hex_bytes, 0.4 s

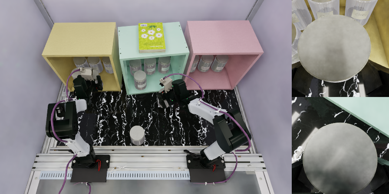R 108 892 493, -48 66 57, 77 1 64, 81. L -329 874 609, 8 31 95, 100 0 -8, 81. Camera 974, -1 87 49, 100 1 0

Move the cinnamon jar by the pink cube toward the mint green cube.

7727FA8448047DE8056E37DD7D59147FB7F07E96DE
